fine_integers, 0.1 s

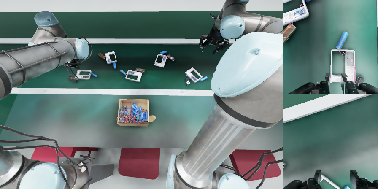R 663 -355 117, 0 0 -100, -29 -96 0, 60. L 577 393 68, 1 1 -100, -100 1 -1, 25. Camera 79 -25 766, 42 4 -91, 5 -100 -2
66293,-35527,11685,31084,-4532,-24,5973,57737,39302,6834,-22069,22221,-38,2456

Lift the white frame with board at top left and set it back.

66293,-35527,11685,31081,-4528,-25,5988,58297,39354,6197,-22401,21994,78,2467
